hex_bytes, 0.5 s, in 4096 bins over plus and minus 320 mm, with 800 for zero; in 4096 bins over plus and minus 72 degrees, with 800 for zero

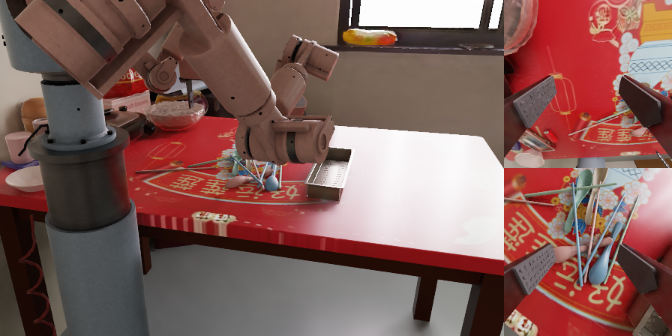R 21 407 1082, -19 87 45, 95 4 31, 82. L -154 359 1392, 1 100 4, 95 0 -32, 82. Camera 493, 0 38 92, 100 0 0

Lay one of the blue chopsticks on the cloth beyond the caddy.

8DD77683E80A83976600E800800800800800800000
